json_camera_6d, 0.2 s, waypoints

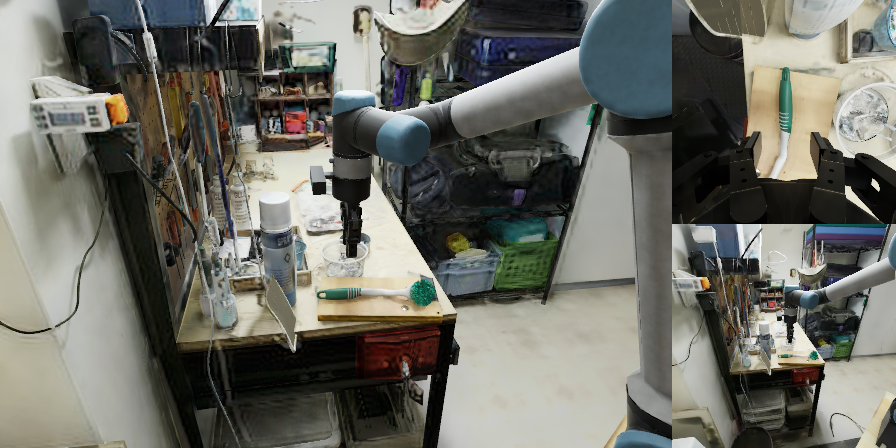R 29 40 875, -1 89 45, -11 -45 89, 44. Camera 595, -3 -89 -46
{"arm": {"position": [0.029, 0.040, 0.875], "rotation": [-0.994, 0.042, -0.102, -0.110, -0.449, 0.887], "gripper": 0.044}}

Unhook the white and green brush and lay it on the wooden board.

{"arm": {"position": [0.029, 0.043, 0.876], "rotation": [-0.994, 0.043, -0.101, -0.110, -0.447, 0.888], "gripper": 0.044}}
